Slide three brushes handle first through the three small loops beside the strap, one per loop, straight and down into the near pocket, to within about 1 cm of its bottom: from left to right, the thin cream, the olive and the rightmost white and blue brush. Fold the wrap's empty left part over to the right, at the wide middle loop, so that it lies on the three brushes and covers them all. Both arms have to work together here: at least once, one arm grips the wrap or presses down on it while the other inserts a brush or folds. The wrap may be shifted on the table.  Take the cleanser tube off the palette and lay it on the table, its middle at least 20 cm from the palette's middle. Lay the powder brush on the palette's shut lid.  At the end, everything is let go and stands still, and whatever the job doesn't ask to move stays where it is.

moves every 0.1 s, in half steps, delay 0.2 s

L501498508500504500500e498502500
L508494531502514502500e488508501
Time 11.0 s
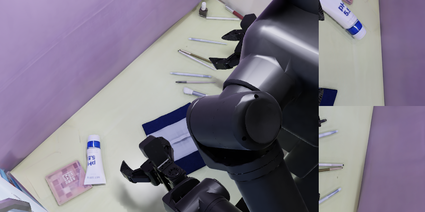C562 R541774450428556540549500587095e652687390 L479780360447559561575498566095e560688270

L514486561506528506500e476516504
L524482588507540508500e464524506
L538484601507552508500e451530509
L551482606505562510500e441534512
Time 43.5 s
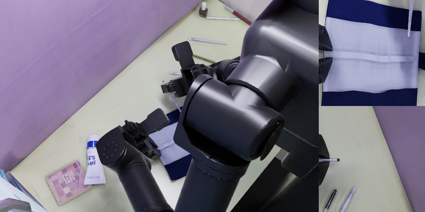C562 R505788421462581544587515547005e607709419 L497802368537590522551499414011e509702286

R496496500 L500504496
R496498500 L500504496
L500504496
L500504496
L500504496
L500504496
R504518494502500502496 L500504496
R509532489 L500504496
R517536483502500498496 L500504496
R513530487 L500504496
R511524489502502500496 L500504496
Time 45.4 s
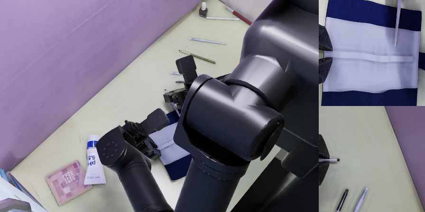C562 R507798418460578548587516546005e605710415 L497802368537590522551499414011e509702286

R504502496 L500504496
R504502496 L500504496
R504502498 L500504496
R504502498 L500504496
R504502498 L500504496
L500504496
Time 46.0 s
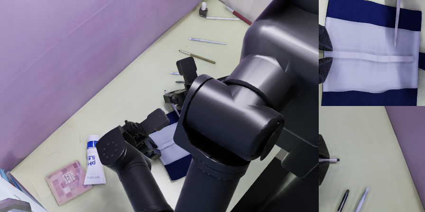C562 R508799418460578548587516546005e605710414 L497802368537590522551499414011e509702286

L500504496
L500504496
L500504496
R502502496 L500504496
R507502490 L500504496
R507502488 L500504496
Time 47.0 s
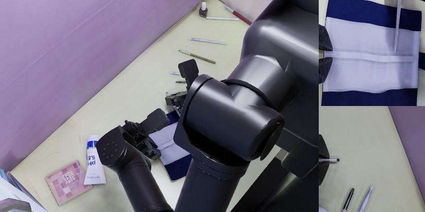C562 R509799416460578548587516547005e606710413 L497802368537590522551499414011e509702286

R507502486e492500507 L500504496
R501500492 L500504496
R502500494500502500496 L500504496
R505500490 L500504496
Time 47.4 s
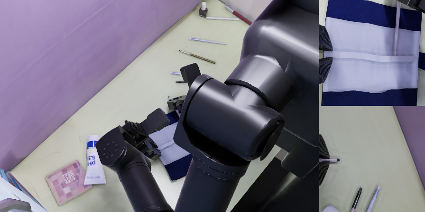C562 R511800413460578548587516546005e605710413 L497802368537590522551499414011e509702286

R505500486 L500504496
R505502486 L500504496
R505502486e494500506 L500504496
R505502486498500498496e493500508 L500504496
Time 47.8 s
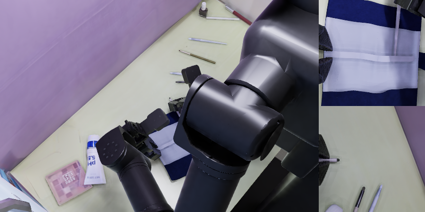C562 R512800411460578548587516546005e605710412 L497802368537590522551499414011e509702286

R498498496 L500504496
R496496506 L500504496
R496498506 L500504496
R496498504 L500504496
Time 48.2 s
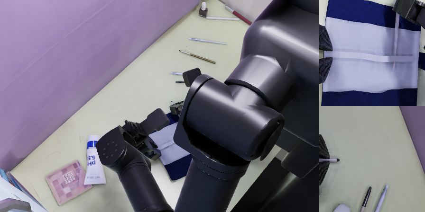C562 R513800408461579547587516546005e605710412 L497802368537590522551499414011e509702286

R498498504 L500504496
L500504496
L500504496
L500504496
L500504496
L500504496
R509500483 L500504496
R520502463498500502496 L500504496
R528504444 L500504496
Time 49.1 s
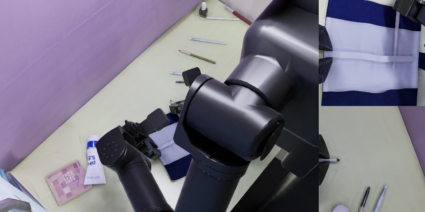C562 R513799409461579548588516545005e605710412 L497802368537590522551499414011e509702286

R530506440496498502496 L500504496
R528504442 L500504496
R530504444 L500504496
R528504444496498500496 L500504496
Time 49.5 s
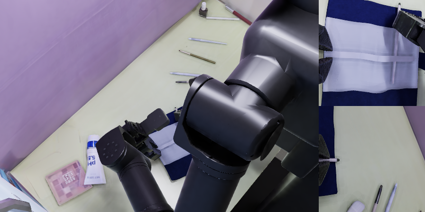C562 R518800400459579547587518545005e607710407 L497802368537590522551499414011e509702286

R528504442 L500504496
R521502455 L500504496
R516502467e498500494 L500504496
R507502484498500500514e496500502 L500504496
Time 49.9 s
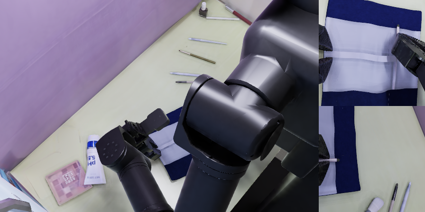C562 R522800391459579545587519546005e609710403 L497802368537590522551499414011e509702286

R499500492500498502506 L500504496
L500504496
L500504496
R498500496 L500504496
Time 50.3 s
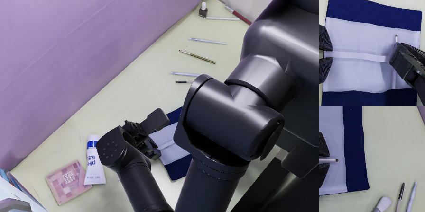C562 R523800389459579545587519546011e609710403 L497802368537590522551499414011e509702286

R498500496 L500504496
R498484500 L500504496
R498468504 L500504496
R491444517500500500506 L500504496
R486428531500500500506 L500504496
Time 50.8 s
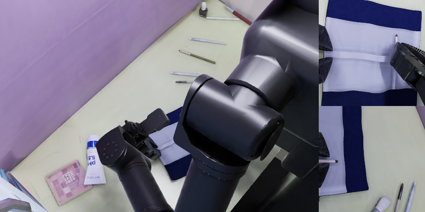C562 R523797389459579545587519545011e610710405 L497802368537590522551499414011e509702286

R484452523 L500504496
R493486512 L500504496
R502500504 L500504496
L500504496
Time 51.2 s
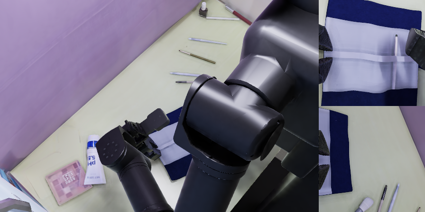C562 R521788392459579545587520545016e611709410 L497802368537590522551499414011e509702286

L500504496
L500504496
L500504496
L500504496
L500504496
R494500502500498502500e500500502 L500504496
R479494511502494504500e502500502 L500504496
R456488523505488508500e502500504 L500504496
R438482536509484513500e502500506 L500504496
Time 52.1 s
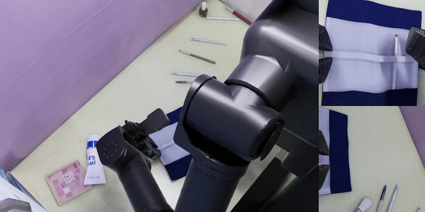C562 R519788393457579544585520548016e611709411 L497802368537590522551499414011e509702286

R429480548511480513500e504498506 L500504496
R424478557513478513500e505498508 L500504496
R426478567515474513500e507498510 L500504496
R431482576517470509500e509496513 L500504496
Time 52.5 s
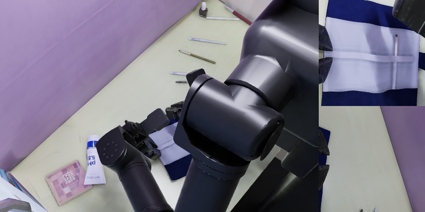C562 R504783401443570542574523563016e612709413 L497802368537590522551499414011e509702286

R442490586518470505500e511496515 L500504496
R458498593516470501500e511496517 L500504496
R479508601516472493500e513494517 L500504496
R501516608515474487500e515494517 L500504496
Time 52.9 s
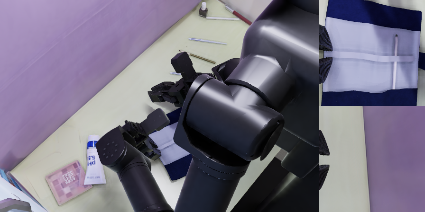C562 R490781416429563533555518582016e614708416 L497802368537590522551499414011e509702286

R523524612511476483500e517494517 L500504496
R547530617507482478500e517492517 L500504496
R567532617504486476500e517492517 L500504496
R579528611500490474500e517492515 L500504496
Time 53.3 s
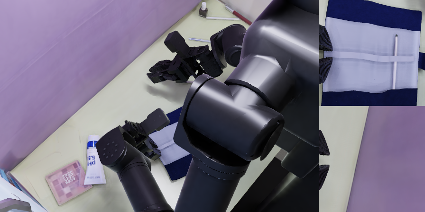C562 R493786437432569525539505592016e616707419 L497802368537590522551499414011e509702286

R590524604498496474500e515492513 L500504496
R590516592495500478500e515494511 L500504496
R587512576493504480500e515494509 L500504496
R576508561495504482500e511494509 L500504496
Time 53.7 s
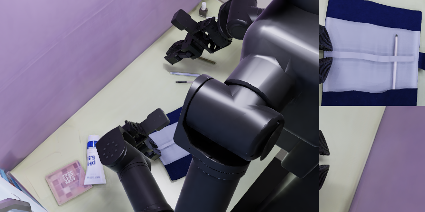C562 R510791457444581519533500594016e619706422 L497802368537590522551499414011e509702286

R555504544497504488500e508496507 L500504496
R535502524496504494500e506498502 L500504496
R517502509e504500498 L500504496
R506502502 L500504496
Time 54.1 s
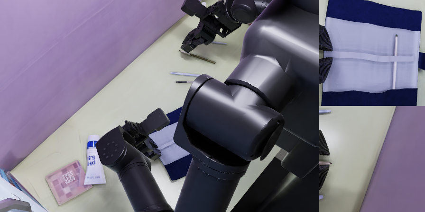C562 R522792466453586518536500593016e621705424 L497802368537590522551499414011e509702286

R502502498 L500504496
R502502496 L500504496
R502502498 L500504496
L500504496
L500504496
L500504496
L500504496
L500504496
L500504496
R494518502500498500500 L500504496
R488536505 L500504496
R484538505500496500500 L500504496
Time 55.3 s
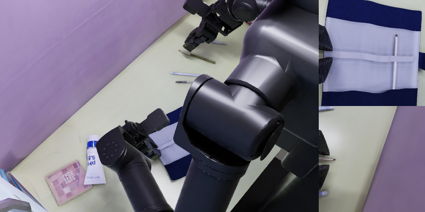C562 R523794467453586518536500593016e620705424 L497802368537590522551499414011e509702286

R482534505 L500504496
R488524503 L500504496
R494516502 L500504496
R494506502500500500484 L500504496
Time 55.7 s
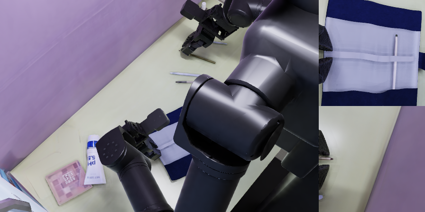C562 R521801467453587517535500594016e617706425 L497802368537590522551499414011e509702286

R496500500500500500484 L500504496
R496498500500500500490 L500504496
L500504496
L500504496
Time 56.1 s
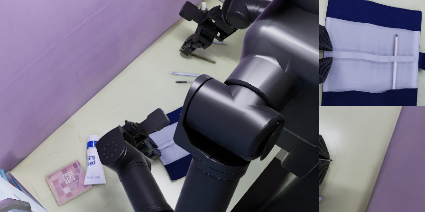C562 R520802468453587517535501594005e616706425 L497802368537590522551499414011e509702286

L500504496
R496470500 L500504496
R498444500 L500504496
R498430506 L500504496
R504432506 L500504496
R502460504 L500504496
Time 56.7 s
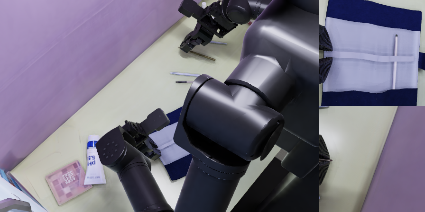C562 R520793467453587516534501594005e617706425 L497802368537590522551499414011e509702286

R502486506 L500504496
R506502502 L500504496
R504500502 L500504496
R504500502 L500504496
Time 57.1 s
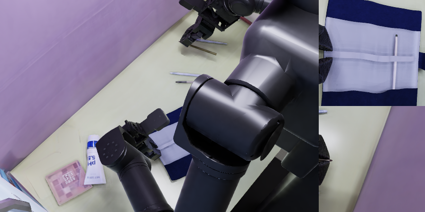C562 R519788467453587517534501594005e619705426 L497802368537590522551499414011e509702286

R504500502 L500504496
L500504496
L500504496
L500504496
L500504496
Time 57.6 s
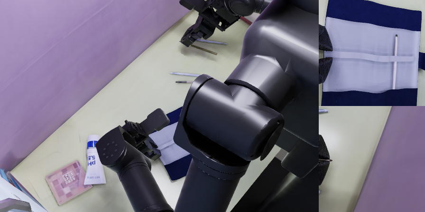C562 R520788467453587517535501594005e619705426 L497802368537590522551499414011e509702286

R494500498502500502497e502500500 L500504496
R479500489504500506497e500500498 L500504496
R462500471503500510497e499502492 L500504496
R447498454503502514497e495504488 L500504496
R434494440505506518497e493506484 L500504496
R428490429503510520497e493506482 L500504496
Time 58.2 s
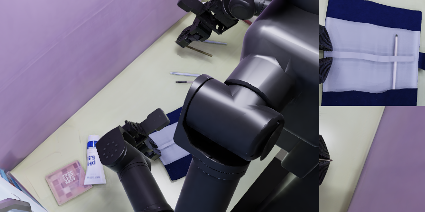C562 R512787464447582521536500593005e619705424 L497802368537590522551499414011e509702286

R433488422499514522497e491508479 L500504496
R443484422497520520497e491508477 L500504496
R459488419495528518497e494506476 L500504496
R475492418491532513497e494506476 L500504496
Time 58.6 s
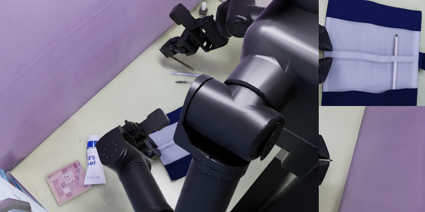C562 R499783452438573530547504588005e618707421 L497802368537590522551499414011e509702286

R499504418487534509497e496506474 L500504496
R515508425484536503497e496504476 L500504496
R533518426482536497497e496504476 L500504496
R538520432484534495497e495504478 L500504496
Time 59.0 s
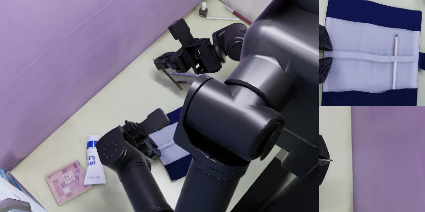C562 R499783438443571541569514571005e617708416 L497802368537590522551499414011e509702286

R546524435485528491497e497502482 L500504496
R544522445487524491497e497502486 L500504496
R535516458489518491497e497502488 L500504496
R520512469492510493497e499502492 L500504496
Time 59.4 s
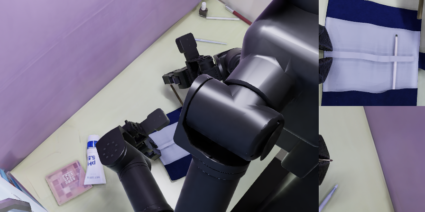C562 R508786427457578545584516551005e616708413 L497802368537590522551499414011e509702286

R505502486e498500496 L500504496
R498500494 L500504496
L500504496
L500504496
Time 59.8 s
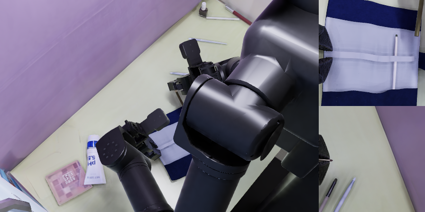C562 R511788424462581545587515547005e616708411 L497802368537590522551499414011e509702286

L500504496
L500504496
L500504496
L500504496
L500504496
L500504496
R503518492502498502497 L500504496
R505532486504496502497 L500504496
R511536483 L500504496
R511530487500496500497 L500504496
R509524491e495500510 L500504496
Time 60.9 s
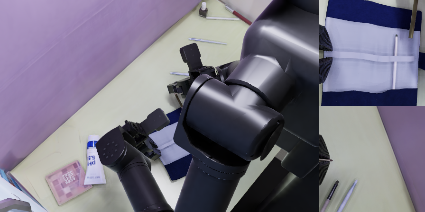C562 R511792422460579545586516548005e615709411 L497802368537590522551499414011e509702286

R508520493502498500497e493500512 L500504496
R504514498 L500504496
R502512498 L500504496
R502512498504500500497 L500504496
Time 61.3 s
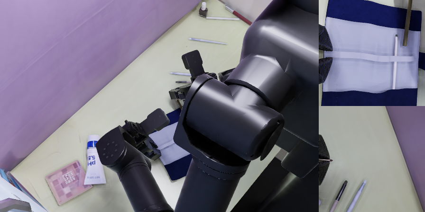C562 R512796420458579545585516550005e614709411 L497802368537590522551499414011e509702286

R502512496 L500504496
R503512492e491502509 L500504496
R504508494e493500512 L500504496
R502504502 L500504496
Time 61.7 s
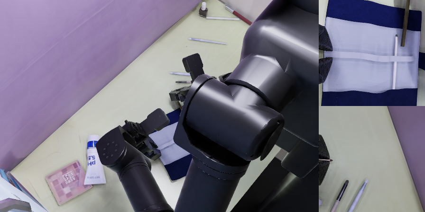C562 R512798419458578546585516549005e613709410 L497802368537590522551499414011e509702286

R502502506 L500504496
R502502504 L500504496
R502502504 L500504496
R504502502 L500504496
R502502502 L500504496
L500504496
L500504496
L500504496
L500504496
R500500502498498498497 L500504496
R500500502494496498497 L500504496
R500498500498498500497 L500504496
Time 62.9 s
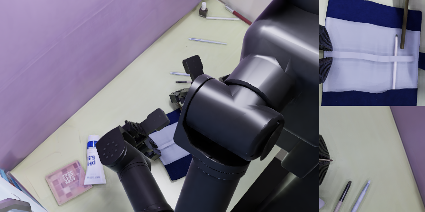C562 R513799419459579545585515551005e613709411 L497802368537590522551499414011e509702286

R500498494504500502497 L500504496
R503500488 L500504496
R505502478e498500504 L500504496
R507502480500500502497e498500506 L500504496
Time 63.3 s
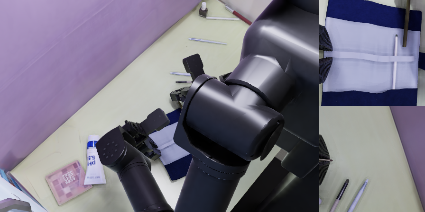C562 R513799419458578546584515551005e613709412 L497802368537590522551499414011e509702286

R503500488 L500504496
R505502488 L500504496
R505502486 L500504496
R505502484 L500504496
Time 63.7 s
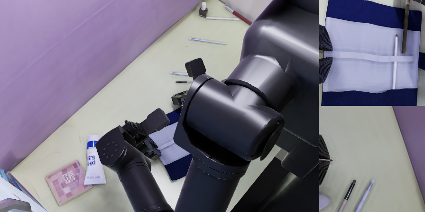C562 R514799417457577547584516551005e613709412 L497802368537590522551499414011e509702286

R507504480 L500504496
R507502480496500498497e500500506 L500504496
R507502482e497500508 L500504496
R501498488 L500504496
